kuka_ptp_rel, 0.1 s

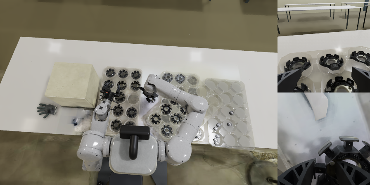R joints -12 -56 -4 -93 168 7 -80, 399 -76 68, 0 0 -100, -38 -92 0, 26. L joints 113 -80 -92 -124 -8 26 -7, 459 199 127, 95 -16 -28, -17 -98 -1, 80. Camera 1 -10 1201, 35 1 -94, 7 -100 2

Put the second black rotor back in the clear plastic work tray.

R: PTP_REL {A1 0.07, A2 -1.29, A3 -0.09, A4 0.86, A5 -0.07, A6 0.88, A7 0.00}
R: GRIP(12.0)
